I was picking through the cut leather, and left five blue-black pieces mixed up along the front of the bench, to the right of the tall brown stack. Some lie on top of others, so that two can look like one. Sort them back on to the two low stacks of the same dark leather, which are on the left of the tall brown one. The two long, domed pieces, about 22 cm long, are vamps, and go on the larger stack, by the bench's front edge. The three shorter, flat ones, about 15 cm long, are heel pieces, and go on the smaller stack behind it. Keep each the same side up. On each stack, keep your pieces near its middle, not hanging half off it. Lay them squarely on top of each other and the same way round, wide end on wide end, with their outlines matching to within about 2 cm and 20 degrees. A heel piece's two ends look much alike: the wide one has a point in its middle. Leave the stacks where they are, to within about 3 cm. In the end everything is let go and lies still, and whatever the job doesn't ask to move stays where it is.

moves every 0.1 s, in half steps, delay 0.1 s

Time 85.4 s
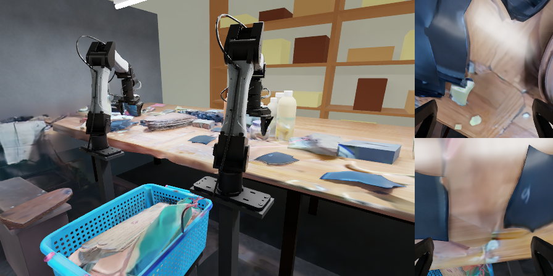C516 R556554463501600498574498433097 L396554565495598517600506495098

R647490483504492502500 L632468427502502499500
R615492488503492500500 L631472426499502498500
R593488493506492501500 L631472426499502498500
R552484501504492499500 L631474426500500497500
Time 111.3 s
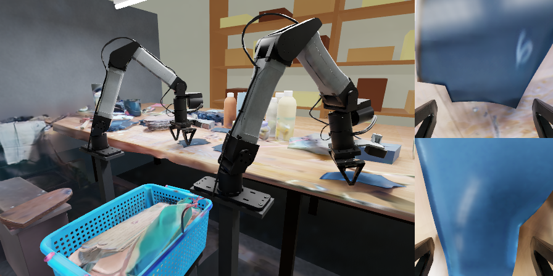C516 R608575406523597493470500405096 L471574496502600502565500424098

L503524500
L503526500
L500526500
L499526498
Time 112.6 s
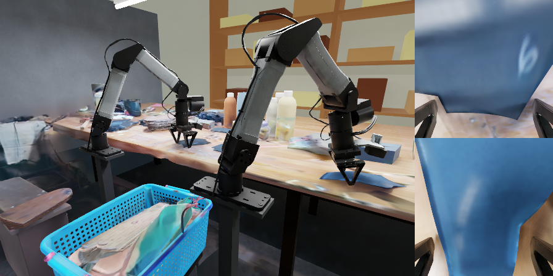C516 R608575406523597493470500405096 L472577496500600501565501424098

hold
hold
R500500500499500498460 L500498500502500499460
R500500500499500498460 L500500500502500499460
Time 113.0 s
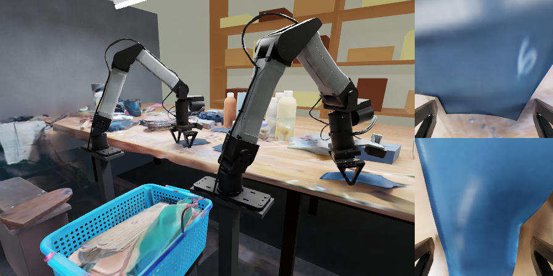C516 R608575406523597493470500405076 L472577496500600501565501424082

R500498500500500500460 L500500500502500499460
R500498500500500500460 L497500500500500500460
R500498500500500500460 L497500500500500500460
R500498500500500500460
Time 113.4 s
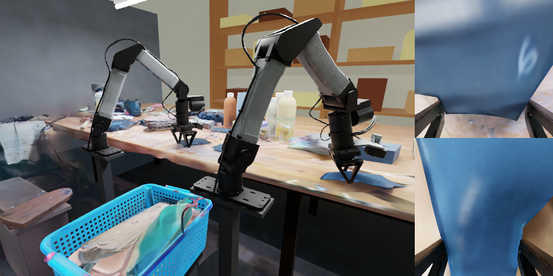C516 R608576406523597493470500405069 L473577496500600501565501424082

R500496500499500496490 L496496498502500496490
R500492500499500493490 L496494498502500493490
R500484500497500487490 L493486498505500488490
R500476500496500480490 L492478496509500482490
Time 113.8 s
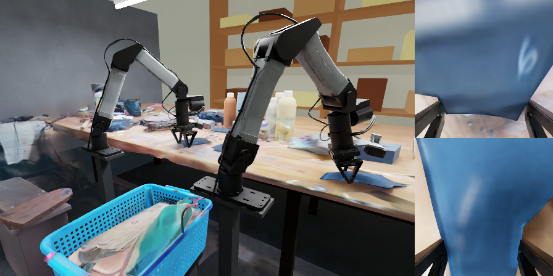C516 R608575406526596493470501404069 L473577496504600503565499424082

R502462499497502484490 L492464496508500488490
R502452496498502491490 L492450499506500495490
R506440495499504498490 L494436505503500503490
R516426497501504502490 L502426509499500506490
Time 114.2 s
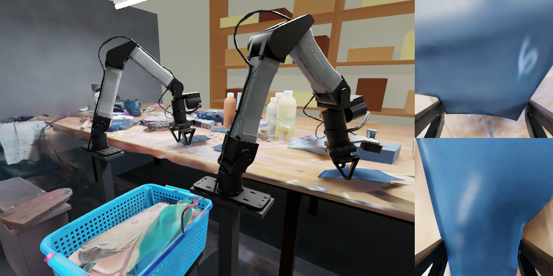C516 R604572406526596491471499404069 L471573494505600503565499424082

R529418504504504499490 L516422513500500503490
R535418508506502498490 L516430513500500503490
R529440507507502496490 L510456510
R528462505508502494490 L506478508
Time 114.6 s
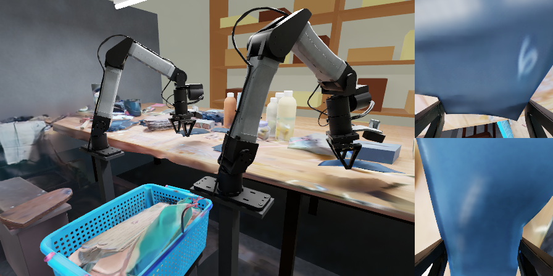C516 R606562407522597491472497404069 L473562495502600502565500424082

R520476502505502493490 L501494507
R517480499503502495490 L498496507
R516480497503504495490 L498496507
R519480498503504495490 L498496507
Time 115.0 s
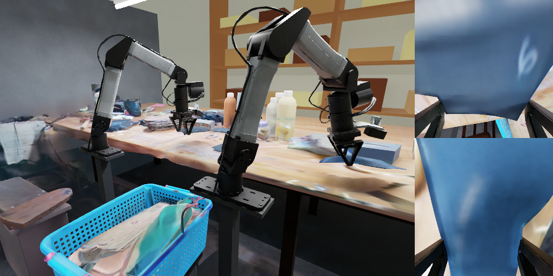C516 R606562407522597491472498404069 L473562495502600502565500424082

R516484497503502495490 L499496506
R512490498 L501498504
R504494499 L498500504
R503494500 L498502504
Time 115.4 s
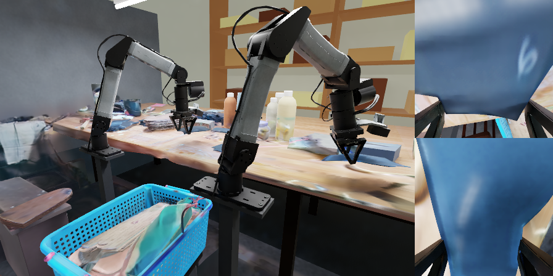C516 R608560407524597492471499404069 L473561495502600502565500424082

R503496500 L498502504
L498502504
hold
hold
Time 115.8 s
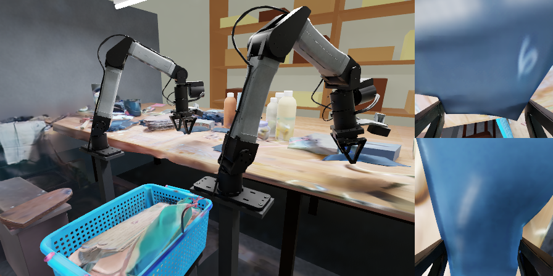C516 R608560407524597492471500404069 L473561495502600502564500424082

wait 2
R489486509500498500490 L498480504
R477474516500494500490 L495460507500496500490
R445476540502486499490 L481440534502494496490
R420486563500480497490 L466428559502492493490
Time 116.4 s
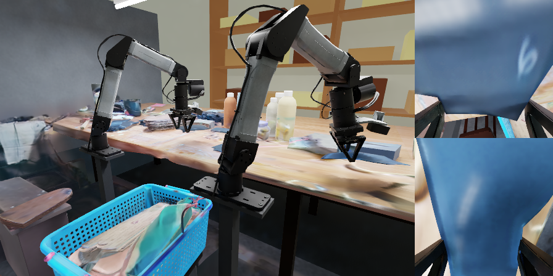C516 R604555409526596494474501403069 L470557498498600501566502425082

R381504582498470501490 L443434591504490489490
R364522584497468505490 L434440609506490485490
R360524579495466507490 L422458616507490486490
R363522576494464505490 L414476613504490492490
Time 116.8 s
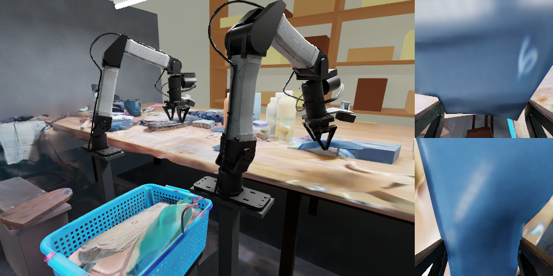C516 R587554424527596501494503400069 L460551516502600503574500433082

R364522574493462504490 L410486608503492495490
R363524569491460502490 L410490605503492495490
R365526565491458502490 L415490607504492492490
R365526562488458502490 L421490612505490491490
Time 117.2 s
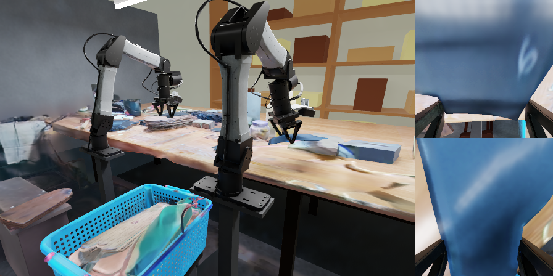C516 R565553440526596510521504402069 L443550536502600504581501442082

R366526561488456502490 L426492618506490492490
R369524561489454499490 L428500617504490492490
R373524563489452499490 L428502617504490492490
R376524569489452496490 L428500617504488492490
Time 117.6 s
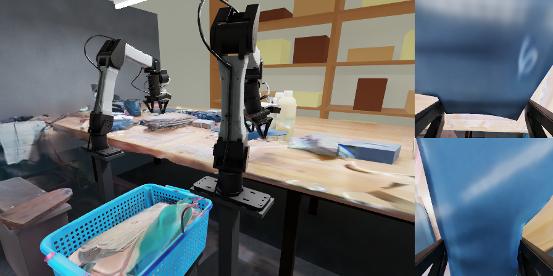C516 R542554453522596516549504413069 L427549558503600508588501452082

R378522578491450495490 L428500614502488493490
R378520578492448496490 L428500614502488493490
R379520579491448495490 L428500617502490493490
R376522579492446494490 L428500620504490492490
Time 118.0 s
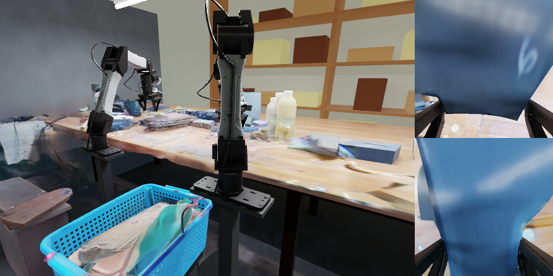C516 R521554468517596522572503431069 L412549579503599510592501461082

R373524579491444495490 L432510616506492492490
R372526574491444495490 L435520613509492492490
R371528576491444495490 L453540588511494491490
R368530575491444495490 L468556571514496491490
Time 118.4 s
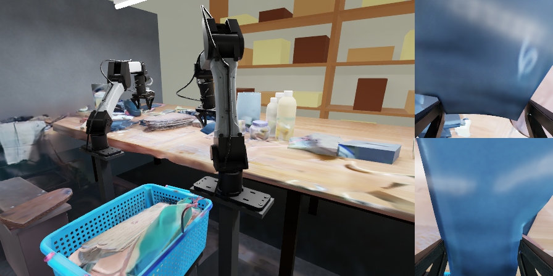C516 R501553483511596527589502455069 L398552598503599514595501469082

R368532575491446495490 L489554537506498492490
R367534574491448495490 L501556514498500494490
R370544571491454495490 L510560500491502495490
R371554570492456496490 L512558495488502495490
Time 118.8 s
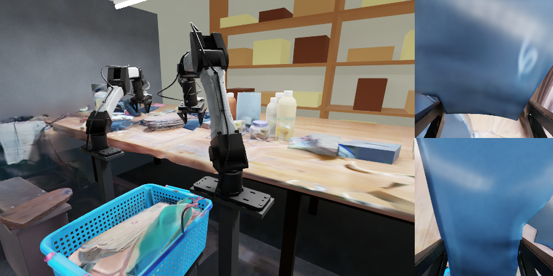C516 R480552498505596528598501479069 L395558604504598518595502470082

R392574555492464496490 L511550494488502495490
R413590539492470496490 L510538497491502495490
R443594516491476495490 L511522501496500495490
R461594503491480495490 L511512504
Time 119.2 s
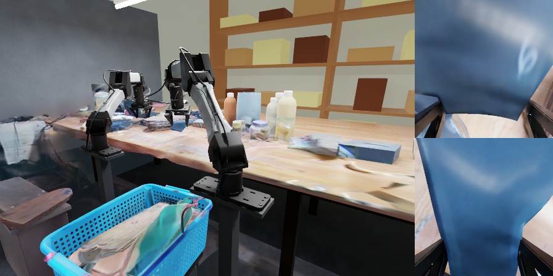C516 R465560508500596529600501495069 L395566603504599512595500470082

R473584499491484495490 L511508504
R480580491491488495490 L510508502
R483580486491490495490 L510506502
R486578480488492495490 L511508501
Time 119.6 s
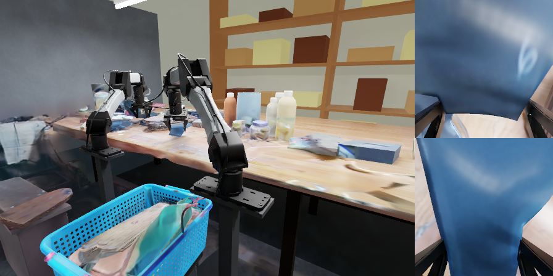C516 R464564511499595532600502499069 L395566603504599512595500470082

R490578472484494493490 L510508500
R490572475486494493490 L510508500
R490572475486494493490 L510508500
R490572472485494494490 L507508496
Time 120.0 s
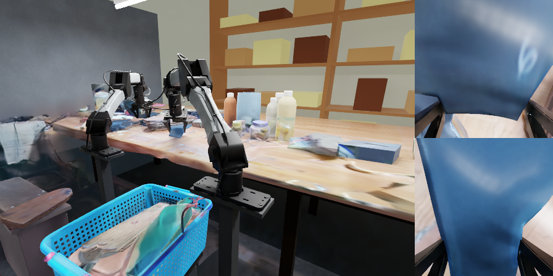C516 R464566511499595532600502499069 L396566603505599513595499470082

R490566472485494494490 L507506496
R490564472486494493490 L505504496
R490562475486494493490 L503498500
R491562474486496493490 L503494500
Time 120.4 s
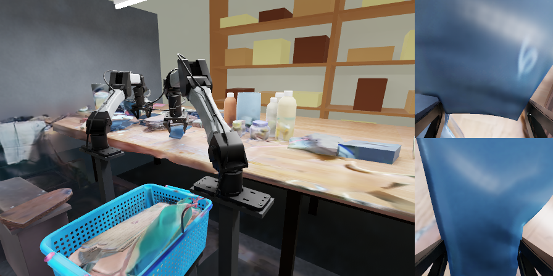C516 R463567510499595531600501500069 L396567603506599511595498470082

R492552478488496495490 L501494502
R497538484492498496490 L501494502
R501518494 L501494502
L501494502
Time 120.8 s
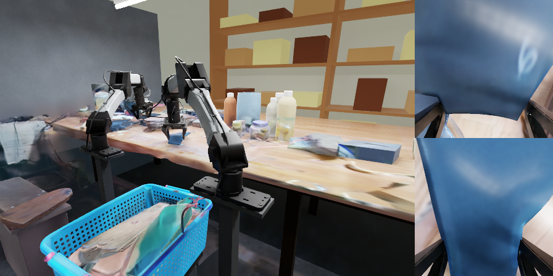C516 R463574507501597525600499502069 L396567603506599511595498470082

L498494501
L498494501
L498494501
R500498503500500500516 L501494502503502500516
R501498502500500500516 L501494502503502500516
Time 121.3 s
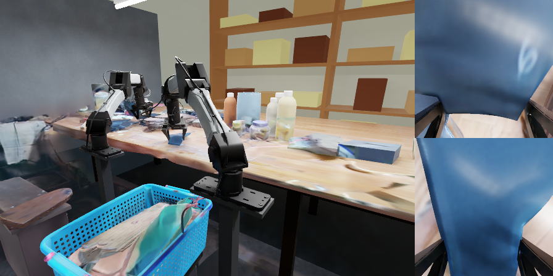C516 R462574507501597525600499502077 L396568603506599511595498470090

R500498503500500500514 L499494498500500500514
R498496501 L498486501
R500496503 L500484503
R500494503 L501492504
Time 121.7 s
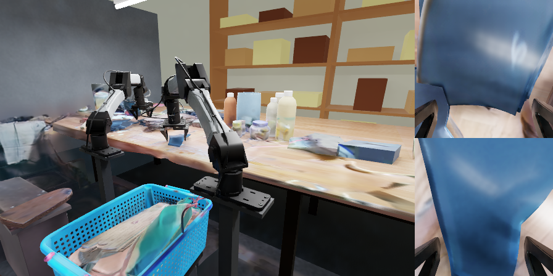C516 R463575507501597525600499502084 L396567603506599512595498470097

R500490503504500502500 L500494500503502500500
R500486503505500503500 L499492498504500499500
R500478500508500504500 L500478497507500499500
R502468493508500504500 L500462497510500500500
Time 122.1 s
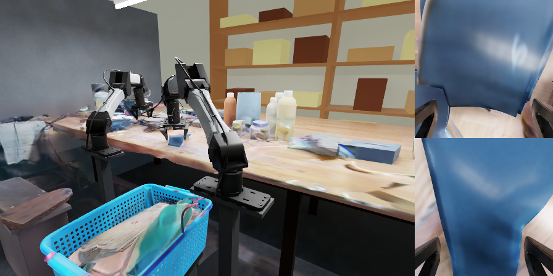C516 R462576508500596527600500502084 L396567603506599514595498470097

R503438495507500502500 L500442500510500500500
R502408499507500502500 L500432500504500499500
R504376499508500504515 L511420488
R505350506514502507515 L521424488507498499500
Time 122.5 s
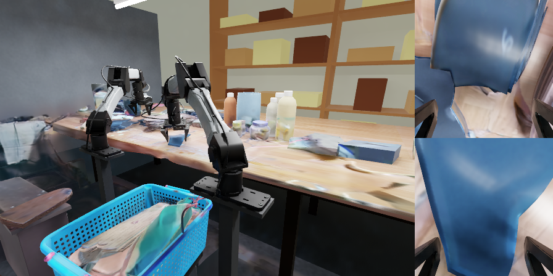C516 R463572505502597523600498502091 L396553602506598519595500470097

R533340486514502507507 L547466443497492500500
R555334470516502507500 L576468406499490498500
R589354445514504507500 L595462383504488499500
R618386426508506504500 L596466377506484501500
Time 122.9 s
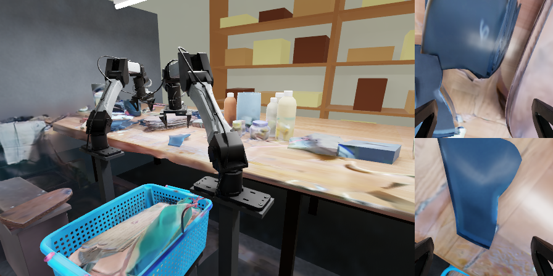C516 R469551500500597526600500502097 L406549590508598518596497472097

R630432416504506502500 L587488376503478503500
R628460410 L578506378499474506500
R626476404500502500500 L577510379499472506500
R624478402 L575506384502470506500
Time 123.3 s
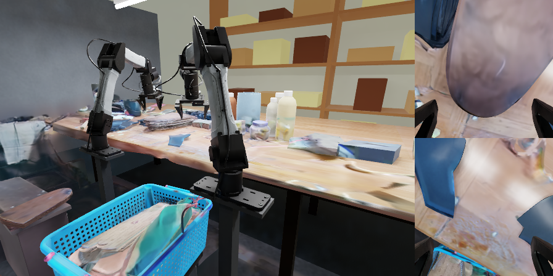C516 R490545486502597526600499497097 L423548569508598519597497477097

R623478404503500500500 L573502385504470505500
R623480404504500502500 L572500386505468506500
R620484403504498502500 L572502389507468505500
R619488402501498502500 L572504389507468505500
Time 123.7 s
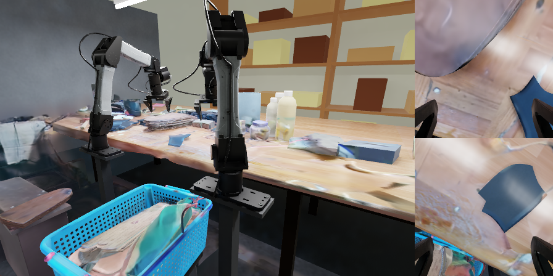C516 R512543471502597525600499493097 L439547548505598520599498485097

R614490403 L570506390507468505500
R613492401501496502500 L569506391508468506500
R611496398501494502500 L561506398506470508500
R611496398501492502500 L554506406508470506500
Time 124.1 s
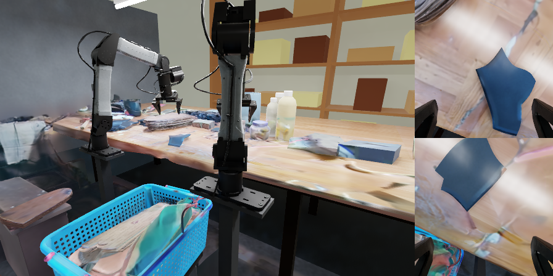C516 R536542454503597524599500488097 L456547525504598522600498493097

R606498399500490500500 L539504434508474506500
R603500399500488500500 L530504455508478504500
R593500408503486500500 L517504486508482504500
R585500414503486500500 L508506501508488506500
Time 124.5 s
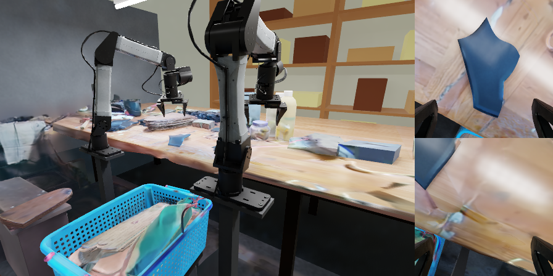C516 R555541440503597522599500485097 L461546516503597523600497500097

R559500433503486500500 L500508510506492508500
R543498452504486499500 L500510510506494508500
R519498476506486501500 L499512508505496509500
R507498489504490502500 L499512508505498509500
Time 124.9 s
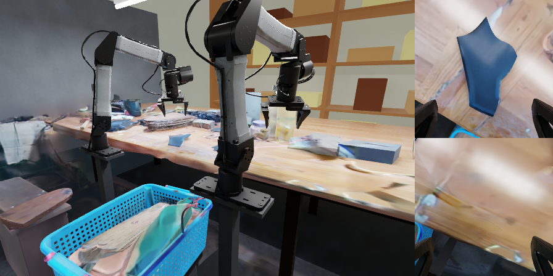C516 R565542431502597522599500489097 L461546516502597524600497504097

R497496500504494502500 L498510507504500507500
R497494500 L499504506
R500492500
R500492500
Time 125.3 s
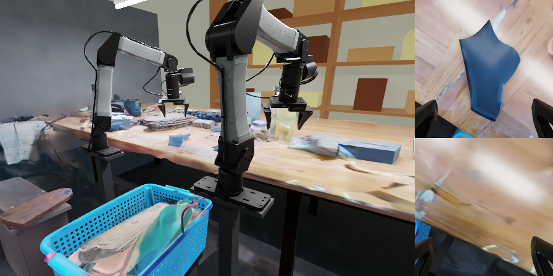C516 R564542431501597523600501492097 L461547517499597525600500504097

R500492500
R500494500
R500494500
R500494500
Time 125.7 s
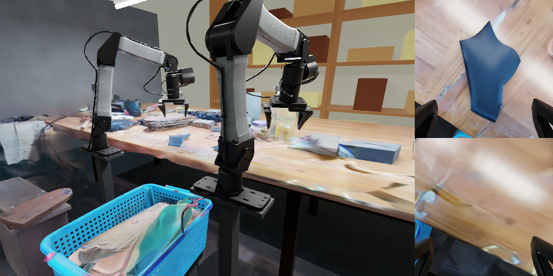C516 R564542431500597524600502492097 L461547517499597526600500504097

R500494500
R500496500
R500496500
R499496498
hold
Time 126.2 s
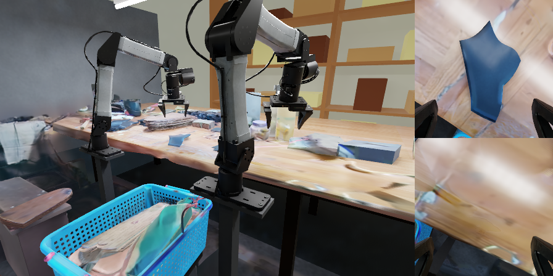C516 R564541431501597524600501492097 L461547517499597526600500504097

hold
hold
hold
L501514489
L503530479
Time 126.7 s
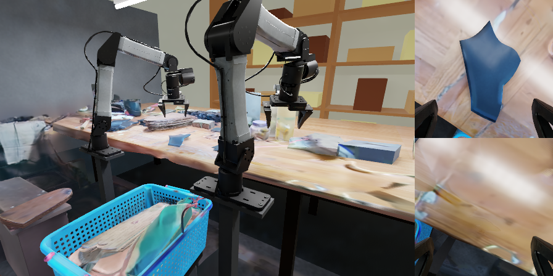C516 R564541431501597524600501492097 L461547517499597526600500504097

L499564462
L495592450
L488604451497498505500
L487604459498496507500
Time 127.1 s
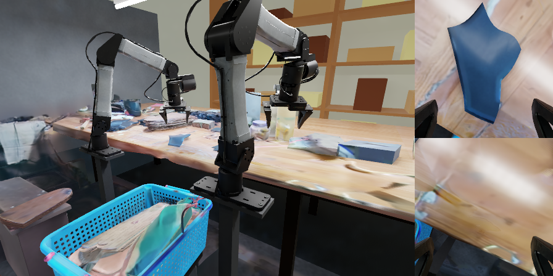C516 R564541431501597524600501492097 L464558510501597526600499501097

L482588476498496507500
L481570487499496506500
L482552497
L483544498
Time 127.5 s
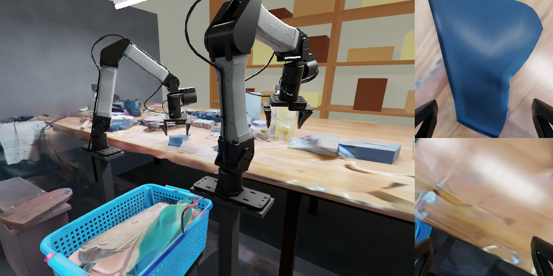C516 R564541431501597524600501492097 L464570508500597525600499501097

L482538497
L482532497
L483524498
L483518498
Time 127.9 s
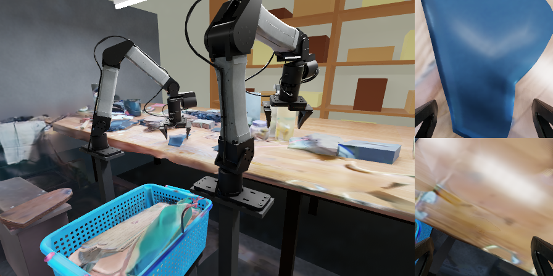C516 R564541431501597524600501492097 L463573508500597525600500502097

L483514498
L485514497
L485512497
L486512499
L487510500
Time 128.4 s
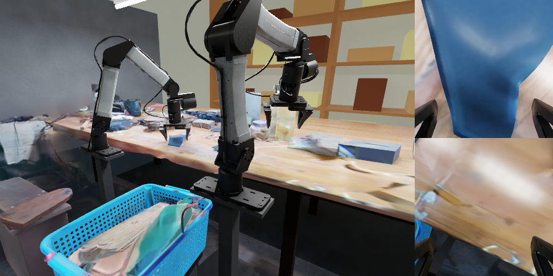C516 R564541431501597524600501492097 L462574507499597525600501502097

L493504501
L496502501
hold
hold
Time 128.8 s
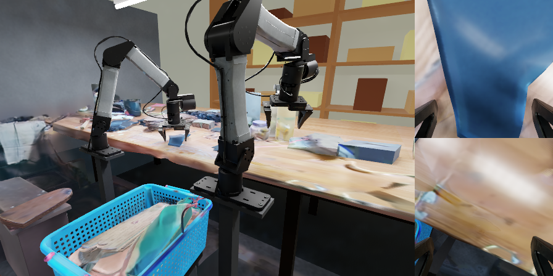C516 R564541431501597524600501492097 L461575507498597525600501503097

hold
L500500500500500500460
L500500500500500500460
L500500500500500500460
L500500500500500500460
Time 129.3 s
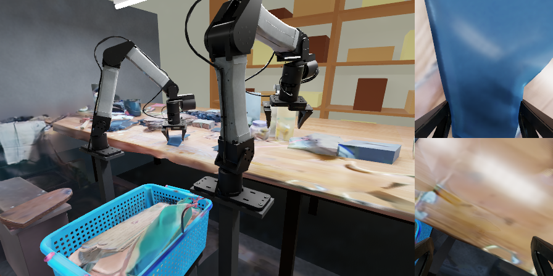C516 R564541431501597524600501492097 L461575507498597525600501503069

L500500500500500500460
L500500500500500500460
L500498500502500499490
L500494500505500496490
L500486500510500490490
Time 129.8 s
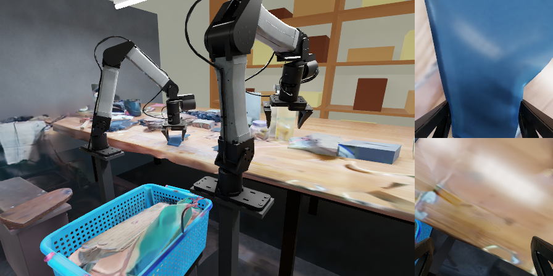C516 R564541431501597524600501492097 L461575507499597526600500503069

L499476498514500486490
L499462498512500490490
L500448500508498494490
L505432503500498497490
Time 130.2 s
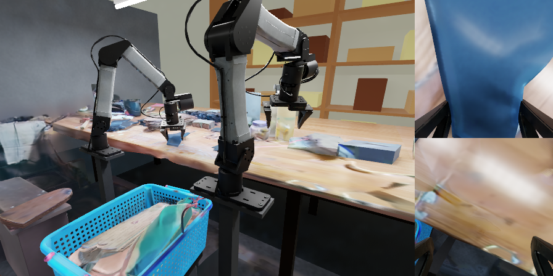C516 R564541431501597524600501492097 L460573507501595530600498502069

L515418506497500497490
L529414510495500494490
L529418510494500492490
L525440505495500491490
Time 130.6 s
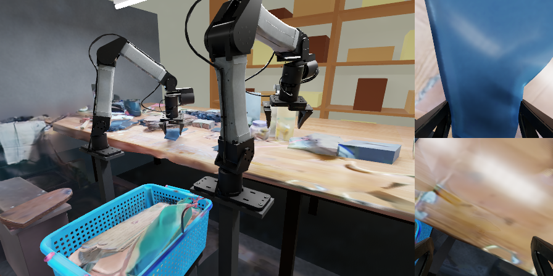C516 R564541431501597524600501492097 L460564507495596527600505503069

L521460506495500488490
L514474504495500491490
L511474504495500491490
L514474504497500490490
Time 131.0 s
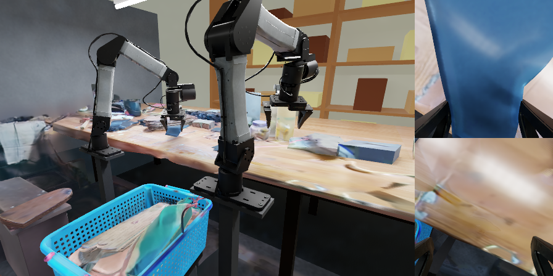C516 R564541431501597524600501492097 L460563506495596527600504503069

L514474504498500491490
L511478504498502491490
L507482502499502493490
L504490502
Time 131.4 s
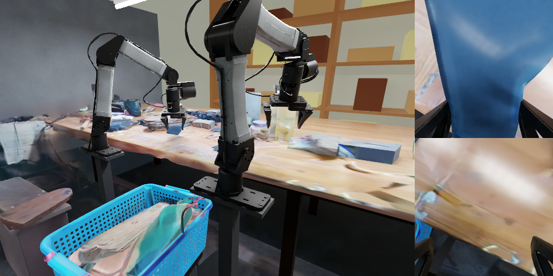C516 R564541431501597524600501492097 L462560507498597526600501503069

L503496500
hold
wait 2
L495478504
L491458508
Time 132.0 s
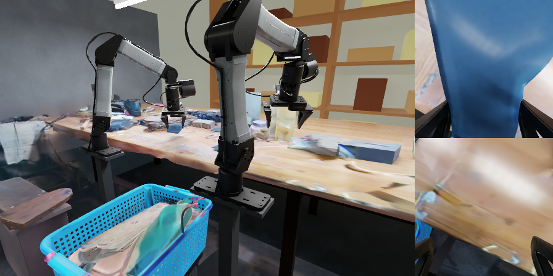C516 R564541431501597524600501492097 L461559507499597525600501502069

L464442532
L438436554502500499490
L405458576
L391480585501504504490
